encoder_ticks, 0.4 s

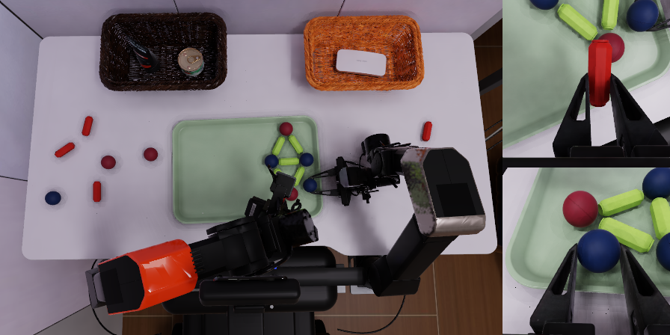R joints 4 119 -42 25 71 -104, 225 -163 30, -7 96 -27, 100 7 0, 34. L joints -73 119 -95 40 23 -49, 182 -72 94, 46 -26 -85, -39 -92 8, 17. Camera 145 -2 874, 15 -1 -99, -2 -100 0
2089,3405,1568,2328,2857,869,34,1215,3407,966,2503,2312,1496,17

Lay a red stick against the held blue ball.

2089,3405,1568,2328,2857,869,0,1191,3589,688,2632,2292,1487,0
